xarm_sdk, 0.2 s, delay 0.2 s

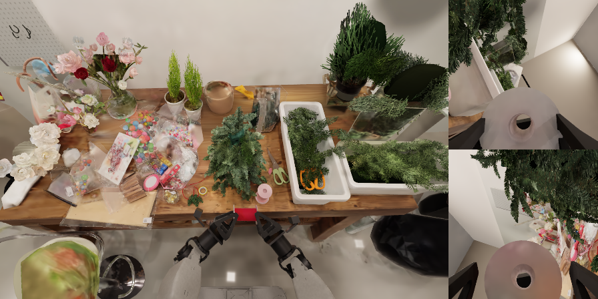R 381 -46 191, 76 61 24, 30 0 -95, 86. L 382 30 190, 59 -74 31, -47 -1 88, 58. Base. Head 0 57. Camera 159 58 949, 54 1 -84, 0 -100 -1
right.set_servo_cartesian([380.5, -46.3, 191.3, -75.9, -10.8, -54.1])
right.set_gripper_position(810)
left.set_servo_cartesian([382.0, 30.3, 189.9, 70.9, -20.8, 45.6])
left.set_gripper_position(543)
base.move(0.0, 0.0, 0.0)
head.move(0.0, 57.5)

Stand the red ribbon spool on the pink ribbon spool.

right.set_servo_cartesian([381.8, -44.8, 192.9, -75.9, -10.7, -53.9])
right.set_gripper_position(174)
left.set_servo_cartesian([381.8, 30.4, 191.8, 70.9, -20.8, 45.6])
left.set_gripper_position(166)
base.move(-0.2, 0.0, 0.0)
